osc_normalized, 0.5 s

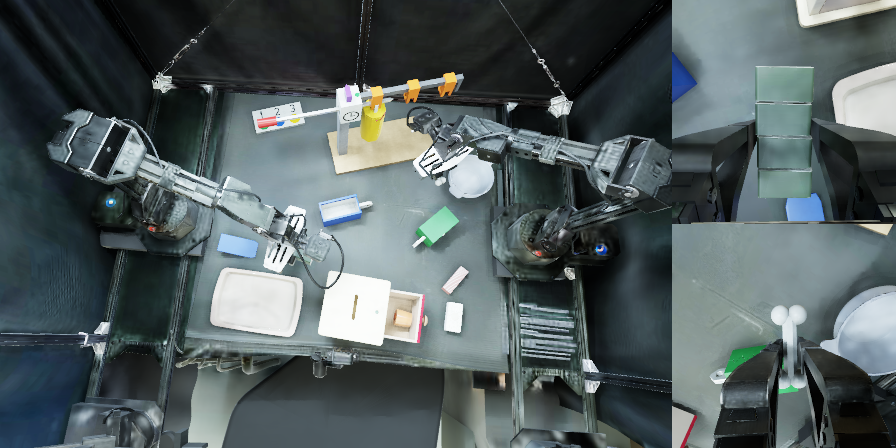R 136 -200 120, 1 2 -100, 56 -83 -1, 11. L -77 129 94, -7 -23 -97, -96 29 0, 35. Camera -275 21 1054, 27 2 -96, 7 -100 0

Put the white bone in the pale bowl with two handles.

[0.118, -0.338, -0.005, -0.025, 0.013, -0.250, 1.00, 0.248, -0.192, 0.053, 0.005, 0.004, 0.285, 1.00]
